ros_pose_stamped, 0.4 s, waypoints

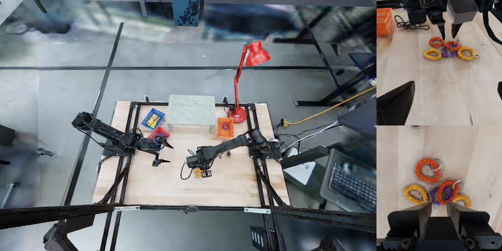R -112 -69 61, 0 -1 -100, -99 -15 0, 24. L -77 136 145, -13 -84 -53, -99 16 -1, 79. Camera -307 26 1043, 43 0 -90, 1 -100 0
right_pose: {position: {x: -0.1115, y: -0.0691, z: 0.0607}, orientation: {x: 0.758, y: -0.652, z: 0.004, w: 0.002}}
right_gripper: {position: 0.0237}
left_pose: {position: {x: -0.0767, y: 0.1360, z: 0.1448}, orientation: {x: 0.566, y: -0.667, z: 0.316, w: 0.367}}
left_gripper: {position: 0.0791}

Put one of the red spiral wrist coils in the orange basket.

right_pose: {position: {x: -0.1106, y: -0.0756, z: 0.0206}, orientation: {x: 0.758, y: -0.653, z: 0.002, w: 0.001}}
right_gripper: {position: 0.0238}
left_pose: {position: {x: -0.0767, y: 0.1359, z: 0.1449}, orientation: {x: 0.566, y: -0.667, z: 0.316, w: 0.367}}
